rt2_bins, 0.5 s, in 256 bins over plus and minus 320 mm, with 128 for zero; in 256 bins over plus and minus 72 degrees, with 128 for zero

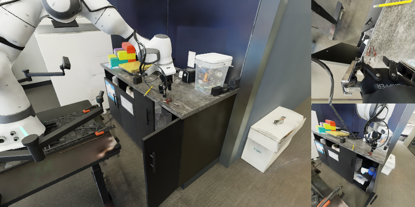R 730 -92 78, 18 10 -98, 86 46 20, 72. Camera 204 -797 497, 46 74 -49, 84 -54 -2

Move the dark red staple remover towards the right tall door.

0 131 129 120 128 128 127 62
